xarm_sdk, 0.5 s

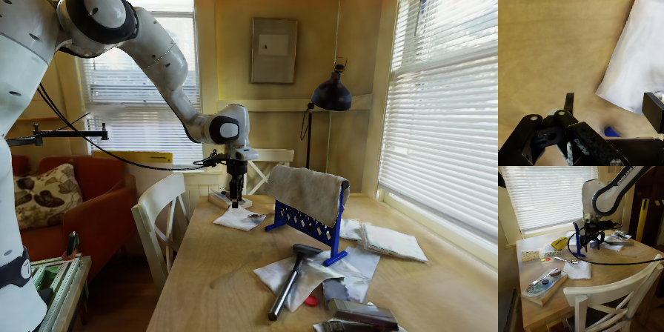R 570 259 111, 0 -1 -100, 51 86 -1, 70. Camera 286 -528 430, 38 90 -21, 92 -39 1
arm.set_servo_cartesian([570.1, 258.7, 111.4, -179.4, 0.2, 149.4])
arm.set_gripper_position(676)

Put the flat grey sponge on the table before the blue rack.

arm.set_servo_cartesian([566.4, 185.1, 120.6, -180.1, 0.1, 166.9])
arm.set_gripper_position(673)
